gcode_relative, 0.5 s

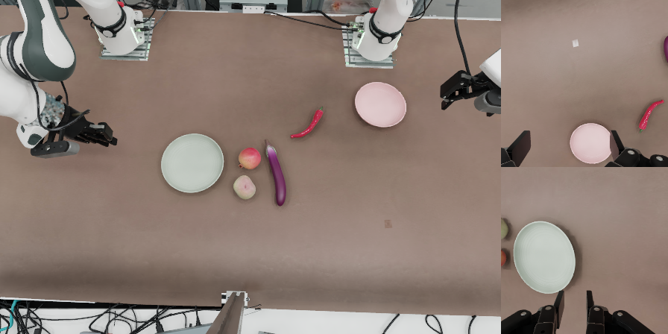R 541 -389 242, -2 35 -94, 0 -94 -35, 28. L 544 490 474, 1 6 -100, -19 -98 -6, 89. Camera 879 29 1051, -32 0 -95, -2 100 0

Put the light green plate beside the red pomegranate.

T1 G91 G1 X-9.5 Y16.0 Z-55.0 A5.9 B-0.1 C-0.7 S28.3
